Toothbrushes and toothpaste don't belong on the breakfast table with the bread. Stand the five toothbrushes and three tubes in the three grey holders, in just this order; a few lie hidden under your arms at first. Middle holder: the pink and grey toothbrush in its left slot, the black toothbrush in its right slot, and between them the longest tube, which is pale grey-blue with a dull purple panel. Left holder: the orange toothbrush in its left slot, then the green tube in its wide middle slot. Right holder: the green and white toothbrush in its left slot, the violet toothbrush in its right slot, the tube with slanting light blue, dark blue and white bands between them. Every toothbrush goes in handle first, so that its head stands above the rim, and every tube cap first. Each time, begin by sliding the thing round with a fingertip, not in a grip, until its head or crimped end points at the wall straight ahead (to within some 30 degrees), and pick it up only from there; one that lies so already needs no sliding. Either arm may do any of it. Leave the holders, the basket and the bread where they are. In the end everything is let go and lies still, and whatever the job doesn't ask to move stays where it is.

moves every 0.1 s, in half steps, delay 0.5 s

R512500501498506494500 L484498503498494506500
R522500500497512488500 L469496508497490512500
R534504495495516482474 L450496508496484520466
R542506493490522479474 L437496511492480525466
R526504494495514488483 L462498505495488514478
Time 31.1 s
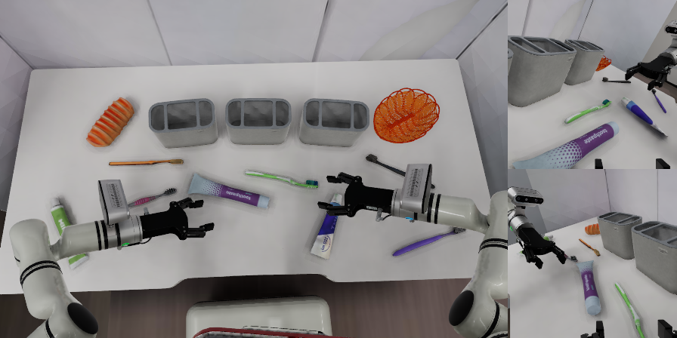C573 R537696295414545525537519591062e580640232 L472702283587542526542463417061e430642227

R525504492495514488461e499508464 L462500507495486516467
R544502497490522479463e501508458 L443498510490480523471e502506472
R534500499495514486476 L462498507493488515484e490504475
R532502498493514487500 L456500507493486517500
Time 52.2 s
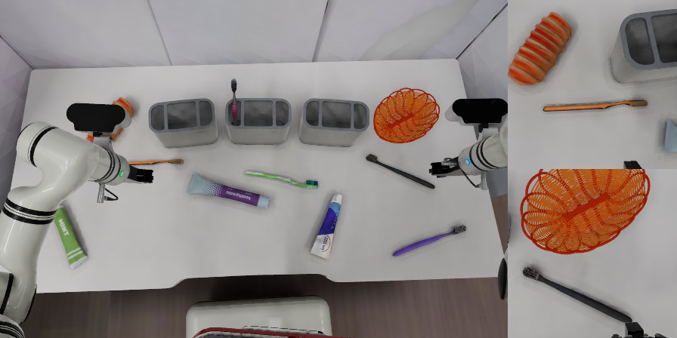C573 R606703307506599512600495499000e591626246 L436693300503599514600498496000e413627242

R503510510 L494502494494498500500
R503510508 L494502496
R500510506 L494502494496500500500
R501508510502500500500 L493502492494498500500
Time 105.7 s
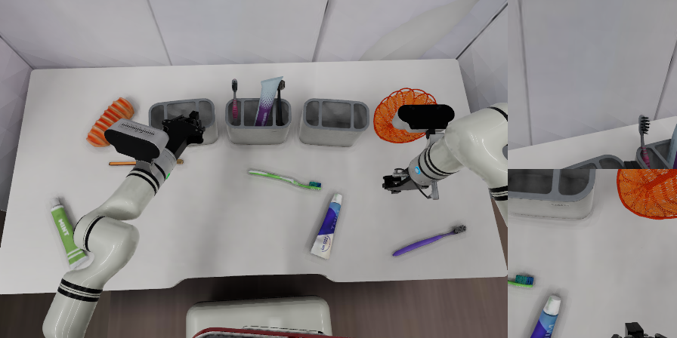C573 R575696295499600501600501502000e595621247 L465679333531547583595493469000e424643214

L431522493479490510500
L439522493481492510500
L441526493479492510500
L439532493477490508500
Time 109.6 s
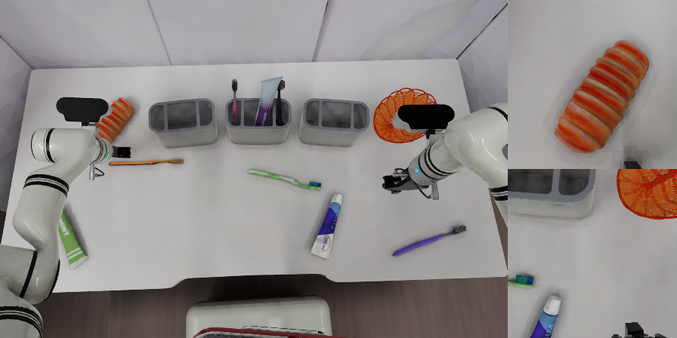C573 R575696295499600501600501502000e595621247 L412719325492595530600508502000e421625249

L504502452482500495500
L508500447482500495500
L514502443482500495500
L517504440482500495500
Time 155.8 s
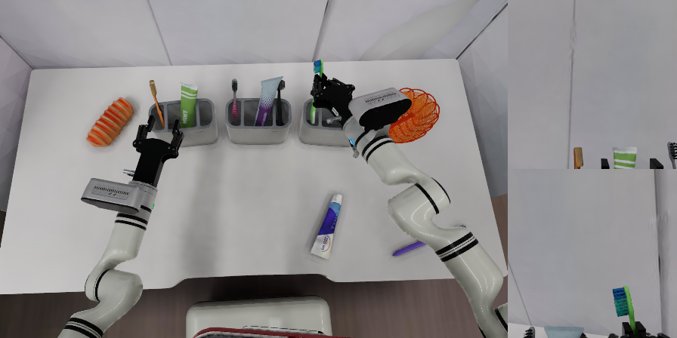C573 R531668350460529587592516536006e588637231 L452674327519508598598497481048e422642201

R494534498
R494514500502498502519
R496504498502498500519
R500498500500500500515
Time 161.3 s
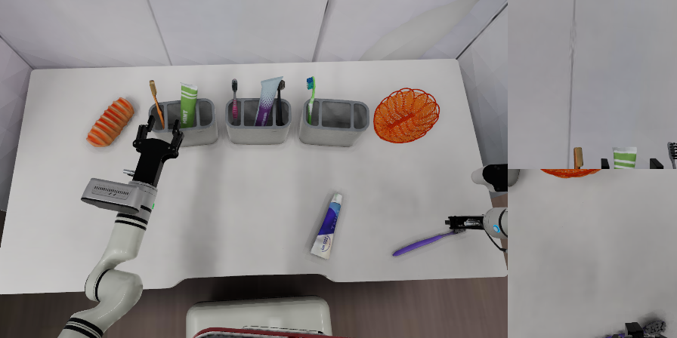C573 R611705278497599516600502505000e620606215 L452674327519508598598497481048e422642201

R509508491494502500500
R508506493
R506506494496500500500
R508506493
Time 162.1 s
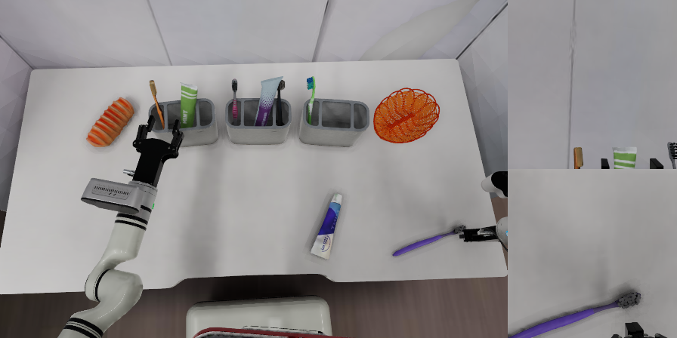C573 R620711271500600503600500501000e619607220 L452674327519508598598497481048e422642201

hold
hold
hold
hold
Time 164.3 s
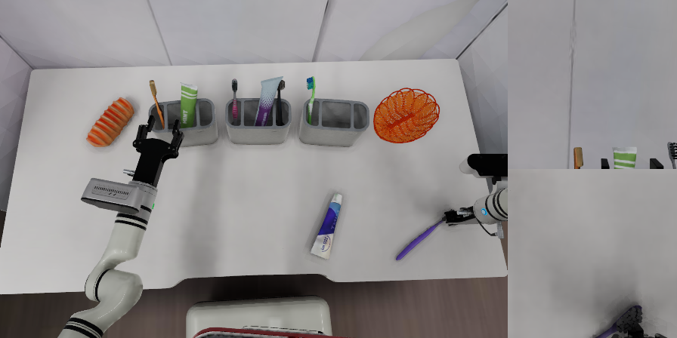C573 R617722283500600500600500500000e609615236 L452674327519508598598497481048e422642201

R442500533
R444500528
R447500520
R449500516
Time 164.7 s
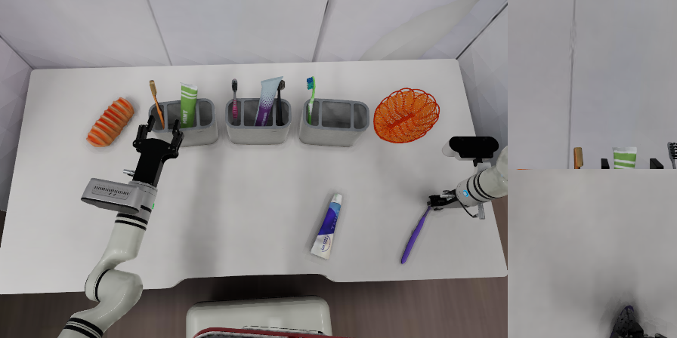C573 R609722292500600500600500500000e603616245 L452674327519508598598497481048e422642201

R466492505
R478486498
R500468468500500498520
R510452443500502498520
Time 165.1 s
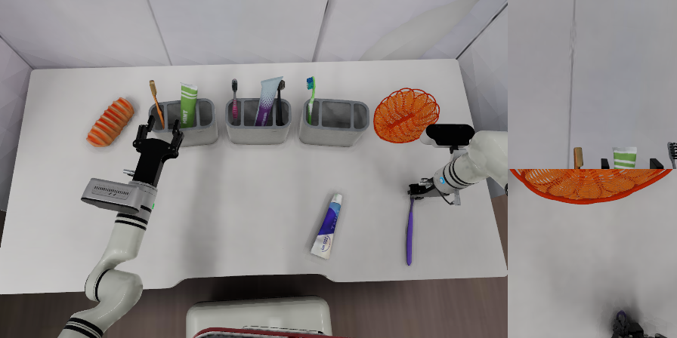C573 R597722299500600500600500500000e597617250 L452674327519508598598497481048e422642201

R516442425498504498523e563492433
R516440423496508496510e553490436
R512466453496506496505
R513490485
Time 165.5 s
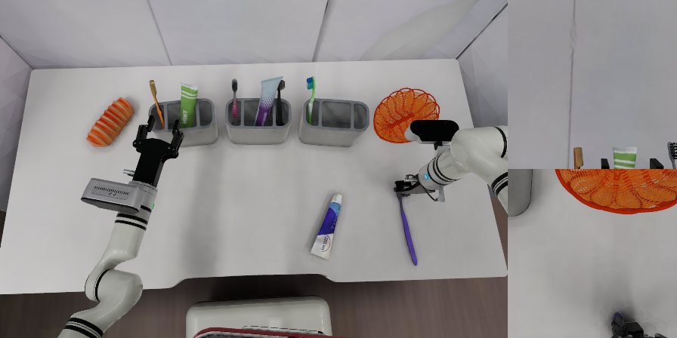C573 R590718298499600500600501500003e599616248 L452674327519508598598497481048e422642201

R504498502
hold
hold
hold
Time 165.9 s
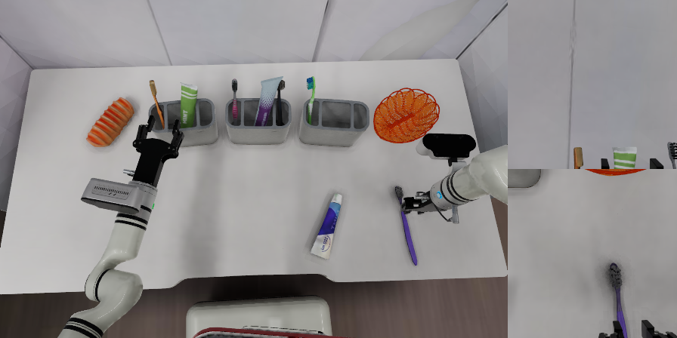C573 R591708284500600498600500497026e608614239 L452674327519508598598497481048e422642201

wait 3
R495516510500492500500
R487534519500486500500
R478550522500486502500
R476556522500486502500
R483544513500492500500
R488528505
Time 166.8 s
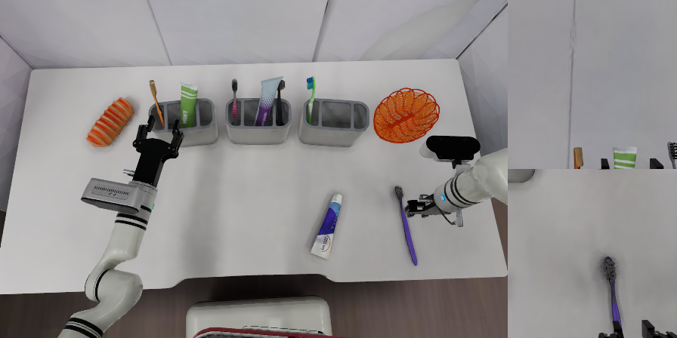C573 R592709285501600498600499499026e608615239 L452674327519508598598497481048e422642201

R496516500500498500488
R498510498500498500488
R498506498500498502478
R498506498500500500484
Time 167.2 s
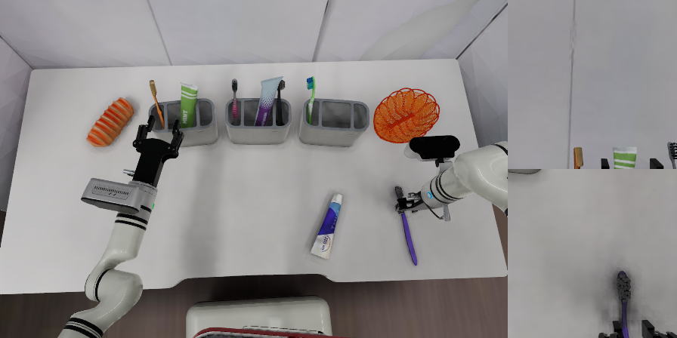C573 R590718289500600498600500506026e603618242 L452674327519508598598497481048e422642201

R498504498498502500493
R498504498498500500493
R498494498500498500493
R498486498
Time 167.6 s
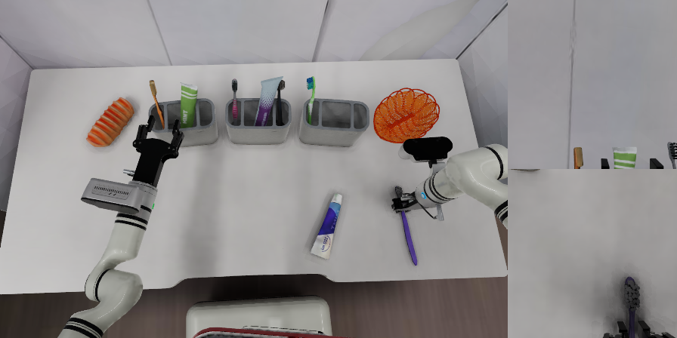C573 R589721290500600499600500508012e601620243 L452674327519508598598497481048e422642201

R502466496
R502450498
R504444500
R504444500
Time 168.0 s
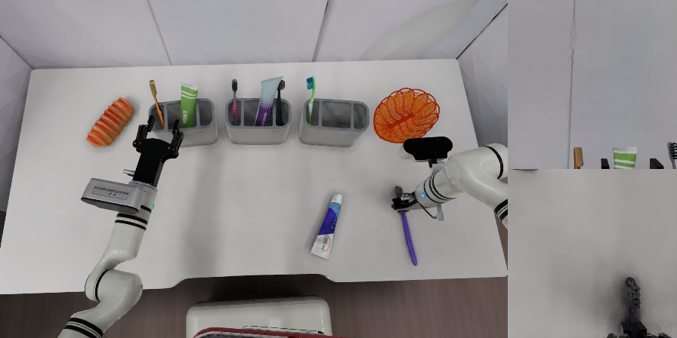C573 R589721290500600499600500507008e602619243 L452674327519508598598497481048e422642201

R504466500
R502490500
Re496508498
hold
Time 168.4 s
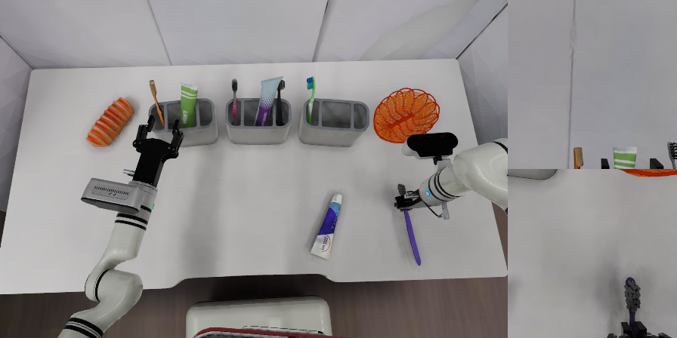C573 R588712289500600499600500508008e605616242 L452674327519508598598497481048e422642201

R498502496
hold
hold
hold
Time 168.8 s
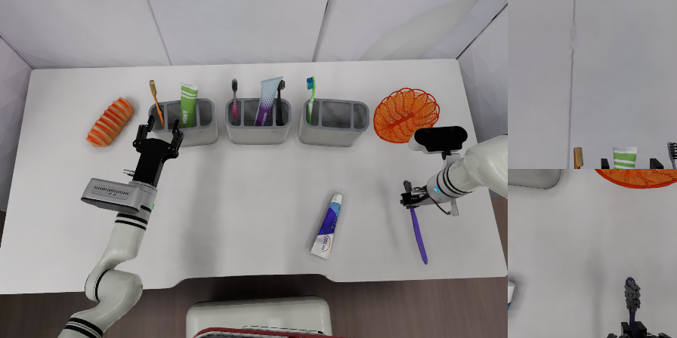C573 R589707290500600499600500508008e606614242 L452674327519508598598497481048e422642201

hold
R496488506508500501493
R493478513516500503493
R496466522526502504493
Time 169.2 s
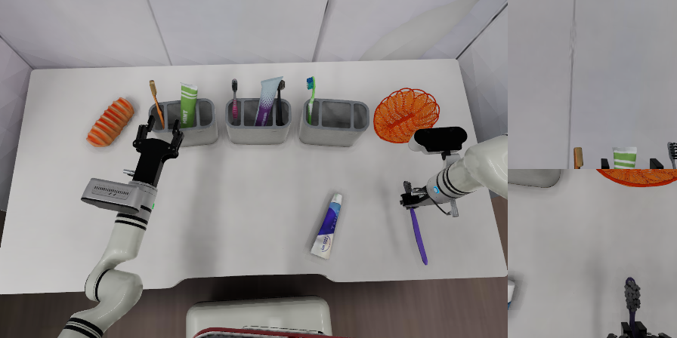C573 R589708289500600499600500508008e607614241 L452674327519508598598497481048e422642201

R496456528533502506493
R492452533535500505493
R491454537535500505493
R485454543535500505493
R486454547535500505493
R480452552535496507493
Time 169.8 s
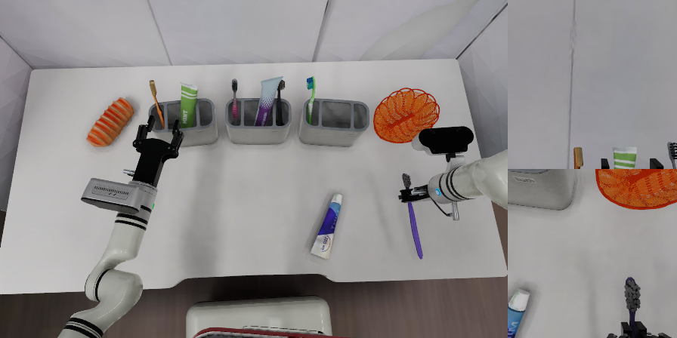C573 R585701294496599517600503509008e611614234 L452674327519508598598497481048e422642201

R476454554535494509493
R472454556535494509493e487530467
R472454558533494509493e484534471
R468454559533492511493
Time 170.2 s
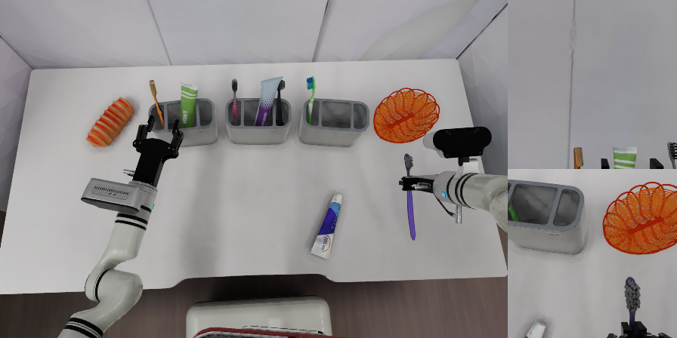C573 R582692302492592538599504510008e614614225 L452674327519508598598497481048e422642201

R469454561533494511493
R471454562533498511493
R469452565535498511493
R469450563535502513493
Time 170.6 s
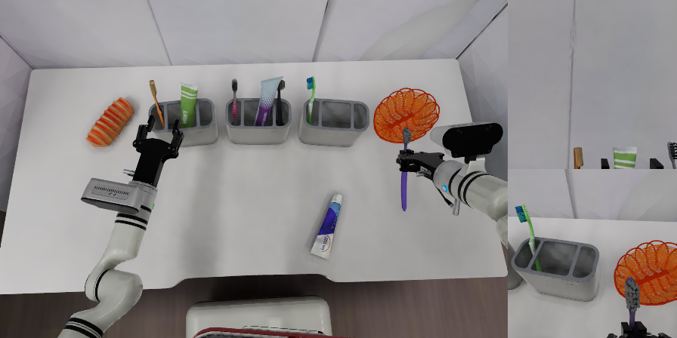C573 R576680316484577562598507517008e613619217 L452674327519508598598497481048e422642201

R471452560533504513493
R470452558533506513493
R470450556533510511493e430558501
R470454550531510512493e424556504
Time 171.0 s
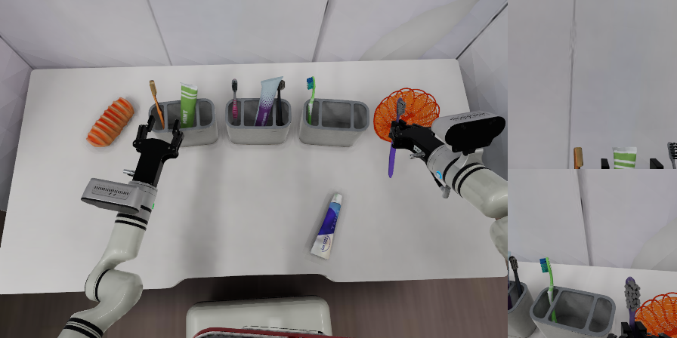C573 R570671327477561576597509523008e610624215 L452674327519508598598497481048e422642201

R469460544527508512493
R484478525515504507493
R492492507506502504493
hold
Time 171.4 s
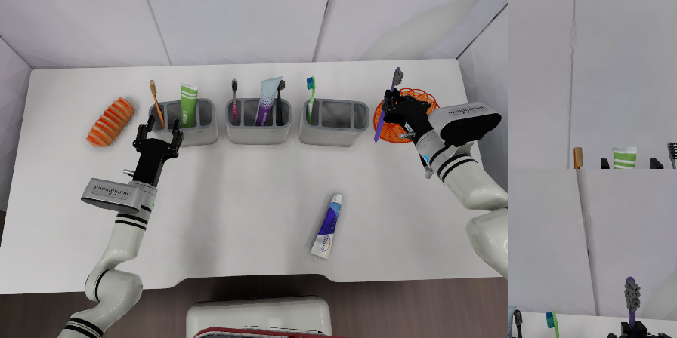C573 R565661339476538589597511522008e602632215 L452674327519508598598497481048e422642201

hold
hold
hold
R500516500
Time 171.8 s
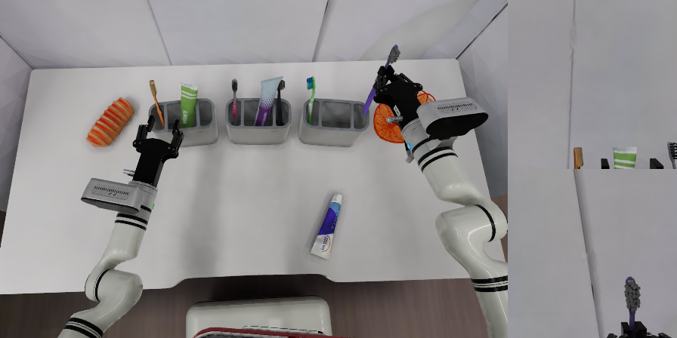C573 R561654346478523595597513519008e591639216 L452674327519508598598497481048e422642201

R500532500
R496556496
R496566496
R498546498
R498540500
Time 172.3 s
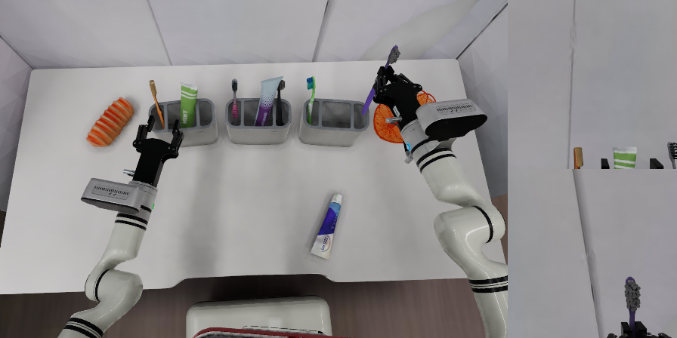C573 R561655347479522595597513519008e590640215 L452674327519508598598497481048e422642201

R494554500
R496568496
R494558498
R492558501
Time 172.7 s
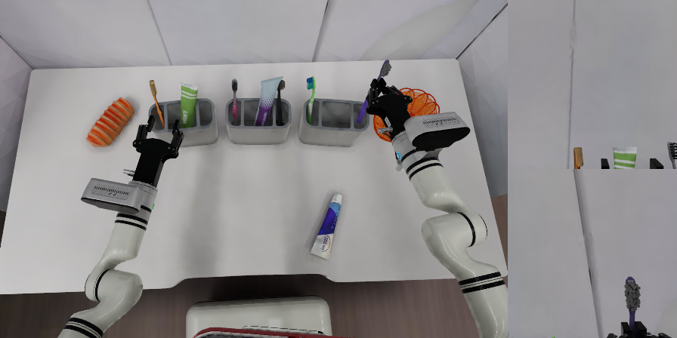C573 R561666346479523595597513518008e590640215 L452674327519508598598497481048e422642201

R492548501
R492530501
R494510502500498500519
R494502500500498500519e507496508
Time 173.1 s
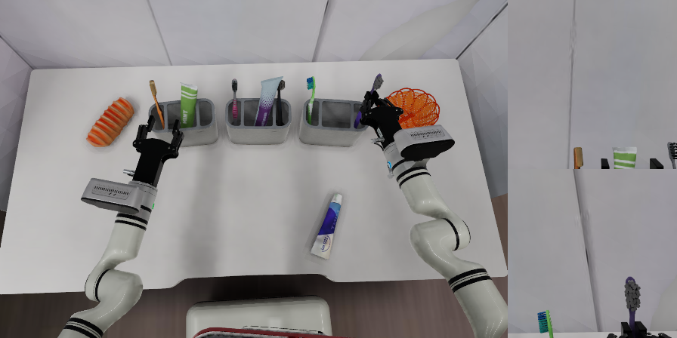C573 R561679345479523595597513518008e589640218 L452674327519508598598497481048e422642201

R498500500500500500515
hold
hold
hold
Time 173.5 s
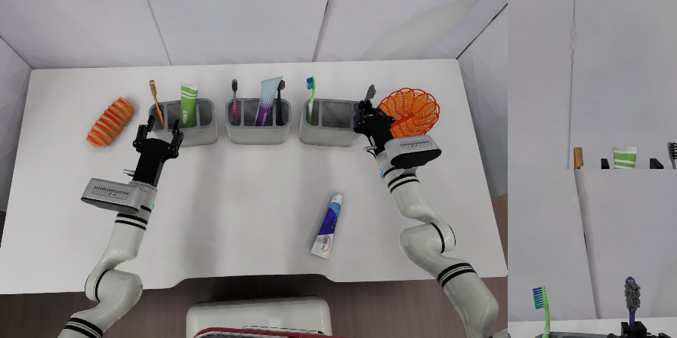C573 R560687345479523595597513519009e587640222 L452674327519508598598497481048e422642201

hold
R503490486
R506480471
R518468452
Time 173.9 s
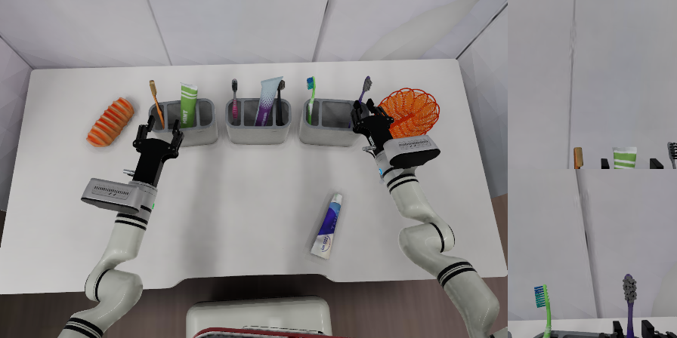C573 R560687345479523595597513519025e588640222 L452674327519508598598497481048e422642201

R521462438
R519480458
R513502485
R504502498
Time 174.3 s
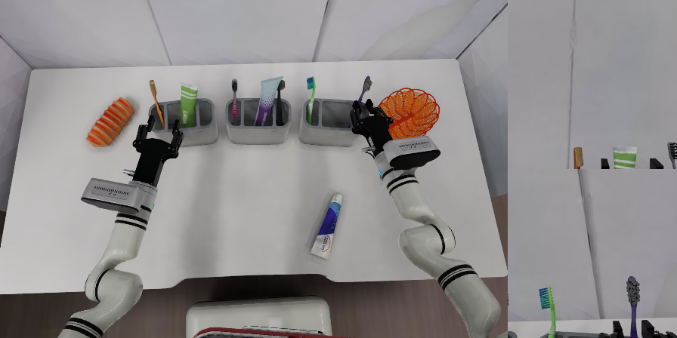C573 R559685344478522595597514519025e589640219 L452674327519508598598497481048e422642201

hold
hold
hold
hold
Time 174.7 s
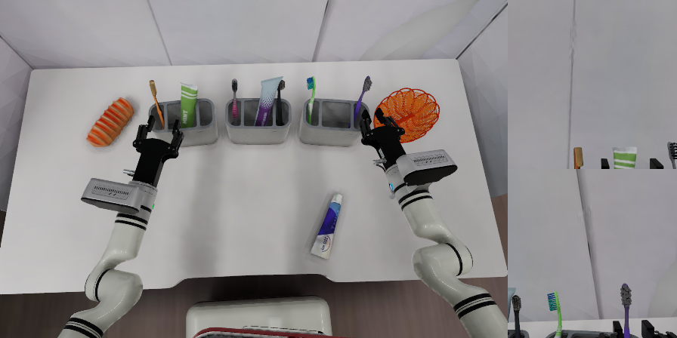C573 R562680335478523595597514519025e591639209 L452674327519508598598497481048e422642201

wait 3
R499502488492500499500
R496504474486500497500
R491508457475502494486
R488514443467502492486
R485516435465502495479
R485520431463502493487
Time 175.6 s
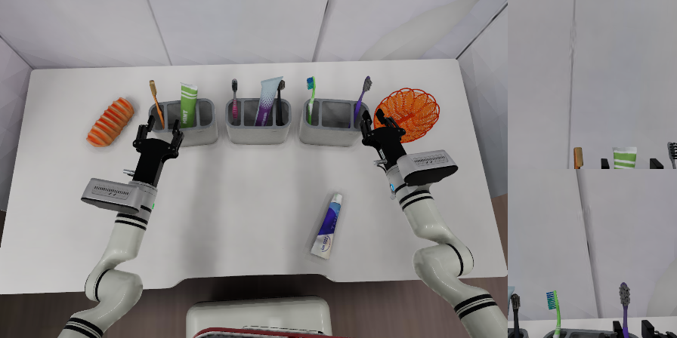C573 R562679335479524595597513519025e591640207 L452674327519508598598497481048e422642201

R485520433463500493495
R485520437465498493500
R487522437465496491500
R485522439465494491500e529494536
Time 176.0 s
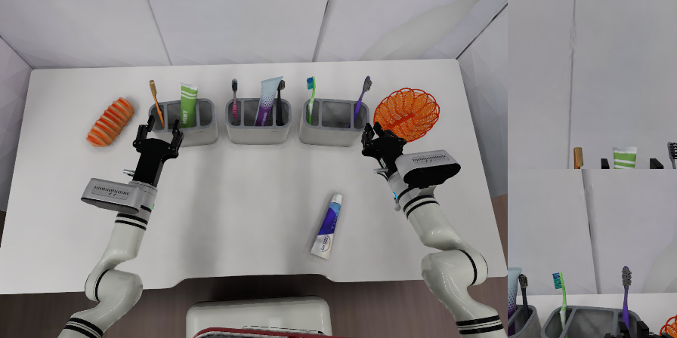C573 R561680326481541589598511516009e585642200 L452674327519508598598497481048e422642201

R485524437465496491500e533492544
R489526437465496489500
R487530439465498491500
R485530439465500493500
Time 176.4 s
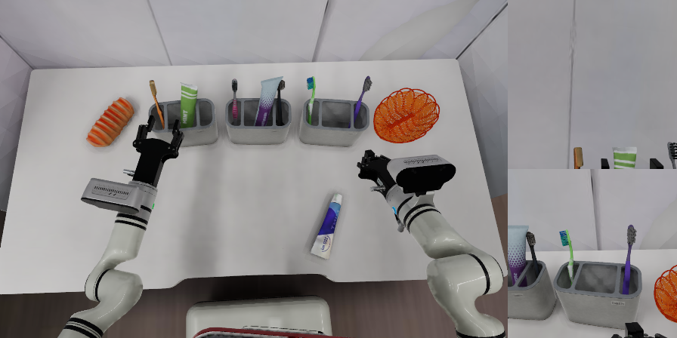C573 R558685312484564575599509514000e581643199 L452674327519508598598497481048e422642201

R481532439467504492500e506496554
R481536439467506492500e506492556
R496520468481500493500
R493522466480502496500
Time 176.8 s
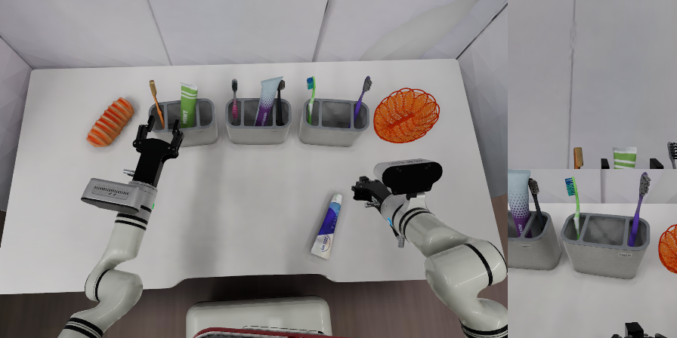C573 R556690298488582555599506513000e585642208 L452674327519508598598497481048e422642201

R488536449472508496500
R485524463480504498500e504492532
R486520471484502499500e512488531
R496524470482502497500
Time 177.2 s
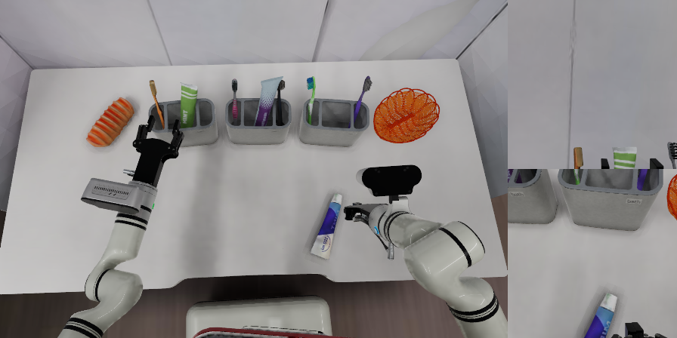C573 R553697286494594535600503509000e585642218 L452674327519508598598497481048e422642201

R493526464480504498500
R488518475486502499500
R488516481490500499500e503494516
R490514481490502499500e507492515
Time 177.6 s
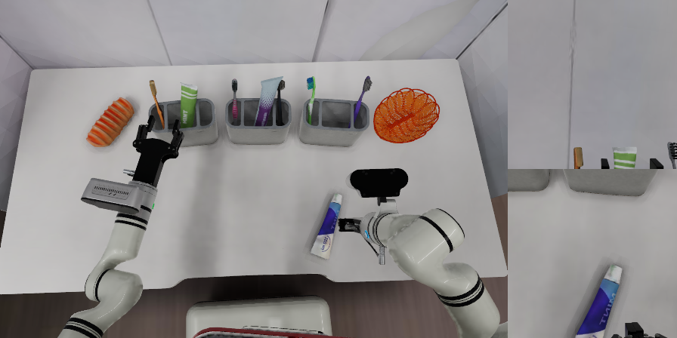C573 R552703278497598520600502504000e584642223 L452674327519508598598497481048e422642201

R497512486492500499500
R497510488494500500500
R495508490494500500500
R493508490494500500500
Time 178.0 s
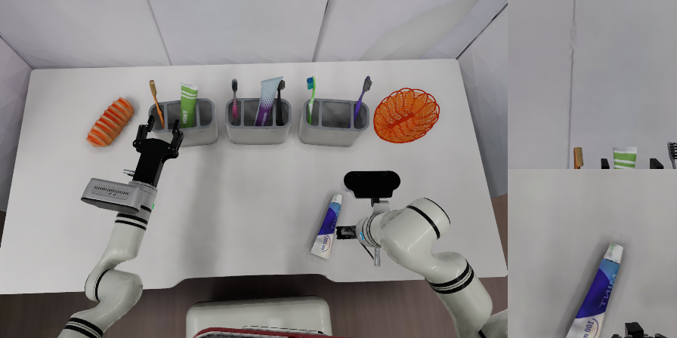C573 R551707272499600510600501502000e583641226 L452674327519508598598497481048e422642201

R493506490494500500500
R493506490e509492511
R493506492496500500500e511490513
hold
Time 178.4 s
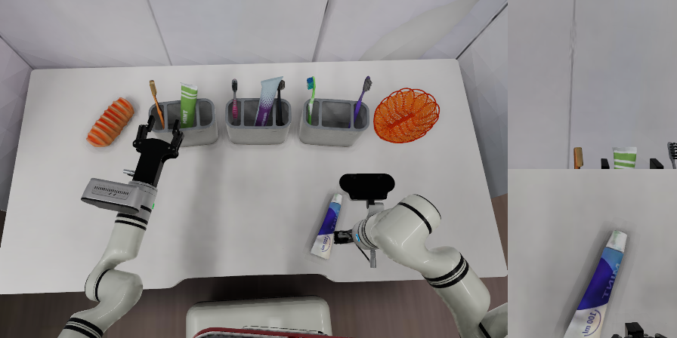C573 R551709270500600504600500501000e584640228 L452674327519508598598497481048e422642201

hold
hold
hold
hold
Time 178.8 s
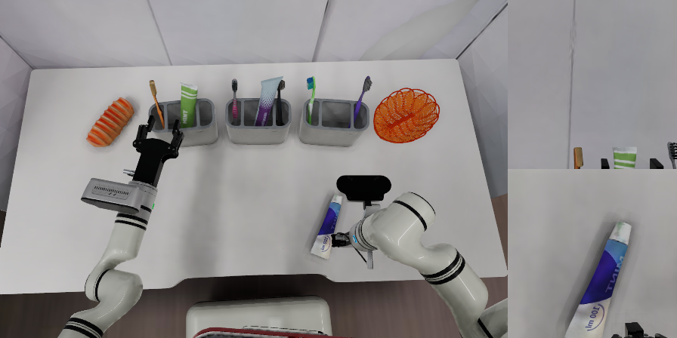C573 R550711268500600501600500500000e584640229 L452674327519508598598497481048e422642201

hold
R500518500
R500538500
R500544498
R498542498
R494530500
R490516501
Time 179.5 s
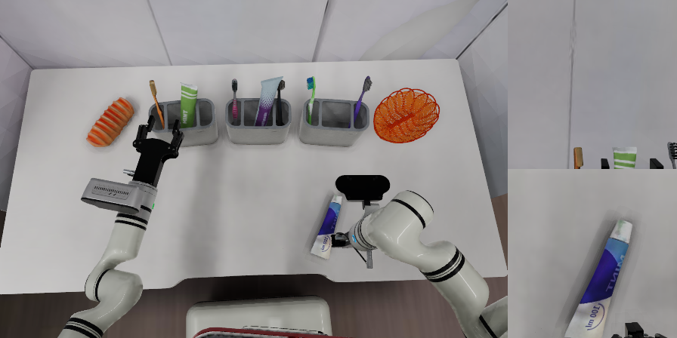C573 R550712268500600500600500501000e584639230 L452674327519508598598497481048e422642201

R478506506e495496516
R471502508e492494525
R463498513
R457498511
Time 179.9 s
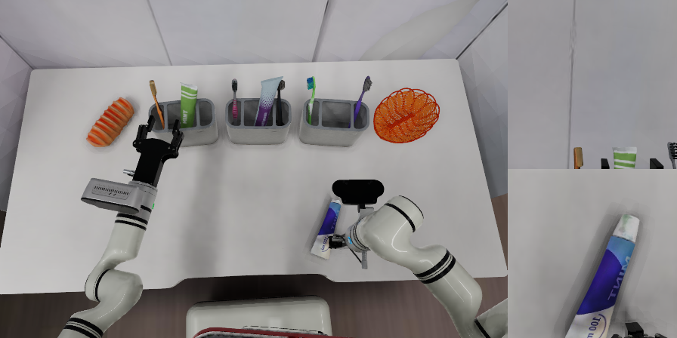C573 R550720268500600500600500500000e584640228 L452674327519508598598497481048e422642201

R447498514
R445498518
R446498526e469486546
R448498532e472480552
